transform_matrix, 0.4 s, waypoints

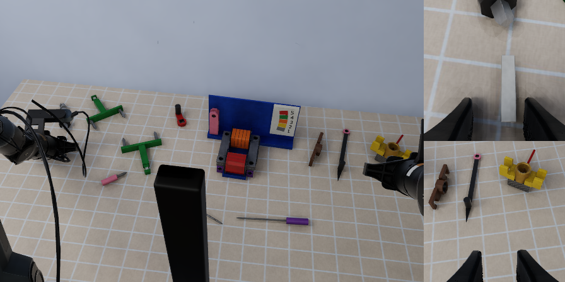R 287 -312 210, 71 -7 -70, -9 -100 1, 25. L 406 431 12, 62 10 -77, 16 -99 0, 33. Camera -191 -49 766, 67 10 -74, 15 -99 0
right matrix: 0.696 -0.086 0.713 0.287 -0.056 -0.996 -0.065 -0.312 0.716 0.005 -0.698 0.210; gripper: 0.025
left matrix: 0.765 0.160 0.624 0.406 0.124 -0.987 0.101 0.431 0.632 0.000 -0.775 0.012; gripper: 0.033

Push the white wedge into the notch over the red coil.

right matrix: 0.697 -0.086 0.712 0.287 -0.056 -0.996 -0.066 -0.312 0.715 0.006 -0.699 0.210
left matrix: 0.757 0.145 0.638 0.411 0.113 -0.989 0.090 0.427 0.644 0.004 -0.765 0.013; gripper: 0.034
